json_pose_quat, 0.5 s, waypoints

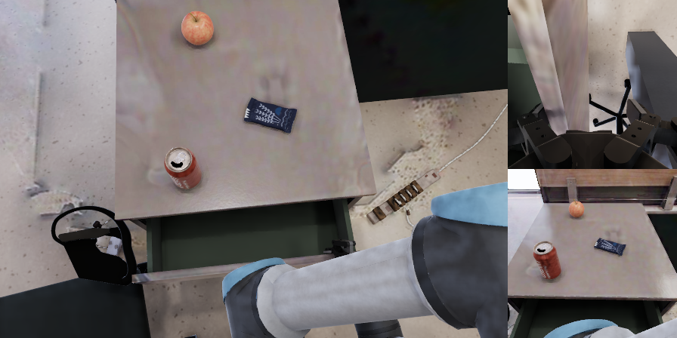R 186 -178 -134, 14 40 -91, -99 6 -13, 85. Camera 154 18 889, 30 -5 -95, -16 -99 0
{"arm": {"position": [0.186, -0.178, -0.134], "rotation": [0.192, -0.678, 0.703, 0.096], "gripper": 0.085}}

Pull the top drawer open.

{"arm": {"position": [0.147, -0.176, -0.129], "rotation": [0.155, -0.669, 0.712, 0.148]}}
